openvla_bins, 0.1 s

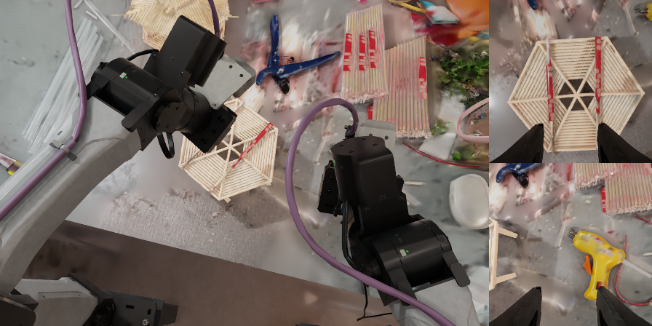R 160 13 649, 9 -34 93, 99 14 -5, 36. L -45 -68 675, 29 1 96, 73 65 -23, 36. Camera 835, 0 -31 -95

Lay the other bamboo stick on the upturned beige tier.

128 128 128 128 128 128 103 128 128 129 128 128 127 103
